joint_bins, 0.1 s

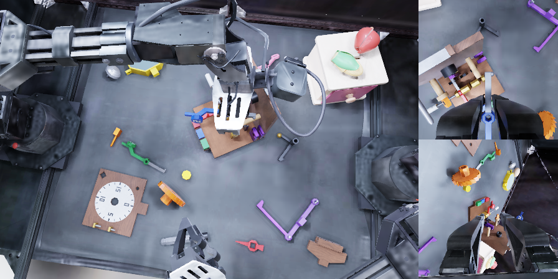R joints 40 34 -26 -54 91 4, -177 21 191, 68 43 -59, 43 42 80, 25. L joints 8 22 -25 -6 78 7, 53 -46 212, -7 -26 -96, -100 0 7, 7. Camera -128 -18 718, 23 4 -97, 13 -99 -1

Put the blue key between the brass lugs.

125 126 136 128 125 134 95 129 125 131 127 127 130 0
